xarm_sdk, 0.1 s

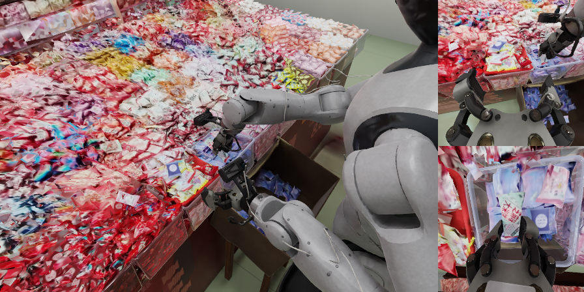R 505 48 140, 35 4 -94, -4 -100 -5, 33. L 358 232 242, 95 -17 -26, -18 -98 1, 121. Camera 41 650 882, 44 -58 -69, -79 -61 0
right.set_servo_cartesian([505.5, 48.0, 140.3, -176.7, -20.1, -3.5])
right.set_gripper_position(236)
left.set_servo_cartesian([358.2, 231.6, 241.9, 178.1, -75.2, -8.4])
left.set_gripper_position(850)

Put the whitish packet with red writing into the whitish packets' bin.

right.set_servo_cartesian([507.9, 46.6, 159.5, -176.7, -20.9, -3.6])
right.set_gripper_position(0)
